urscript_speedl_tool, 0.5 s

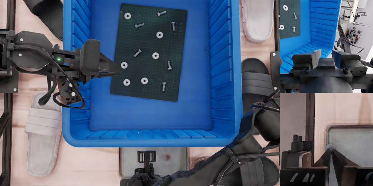R -24 812 -202, -39 92 -5, -2 4 100, 3. L -68 587 88, 90 43 -8, 44 -89 9, 27. Camera 861, -2 100 6, 100 2 0

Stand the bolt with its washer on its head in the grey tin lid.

speedl(in_tool([0.001, 0.013, 0.003, -0.02, -0.02, 0.00]), a=5) # right
rq_move(255) # right
speedl(in_tool([0.000, 0.000, 0.000, 0.00, 0.00, 0.00]), a=5) # left
rq_move(165) # left
